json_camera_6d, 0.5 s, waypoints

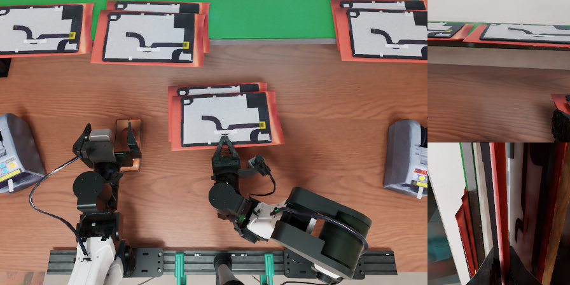R 26 -3 816, -6 -90 43, 4 43 90, 7. L -247 -34 756, -5 -91 41, 100 -5 2, 92. Camera 910, 0 -33 -94
{"right": {"position": [0.026, -0.003, 0.816], "rotation": [0.997, -0.070, -0.011, 0.040, 0.426, 0.904], "gripper": 0.007}, "left": {"position": [-0.247, -0.034, 0.756], "rotation": [-0.001, -0.406, -0.914, 0.999, -0.046, 0.019], "gripper": 0.092}}

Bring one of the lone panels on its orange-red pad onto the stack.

{"right": {"position": [0.026, -0.005, 0.811], "rotation": [0.998, -0.060, -0.008, 0.033, 0.424, 0.905], "gripper": 0.000}, "left": {"position": [-0.247, -0.034, 0.756], "rotation": [-0.001, -0.405, -0.914, 0.999, -0.045, 0.019], "gripper": 0.092}}
